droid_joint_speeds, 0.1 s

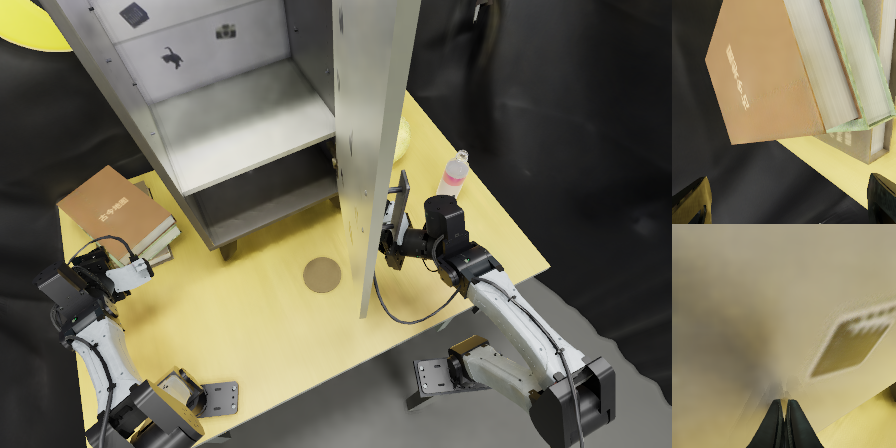R joints 20 58 45 -16 -40 -19, 256 -104 247, 42 83 -37, 89 -45 0, 4. L joints 39 58 38 -15 20 103, 285 468 177, 81 23 -54, -52 -14 -84, 75. Camera -122 -19 971, 50 -3 -87, -10 -100 -2

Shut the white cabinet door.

[0.80, 0.23, 0.04, 0.39, 1.00, 0.41, 0.96, 0.00, 0.00, 0.00, 0.00, 0.00, 0.00, 0.25]
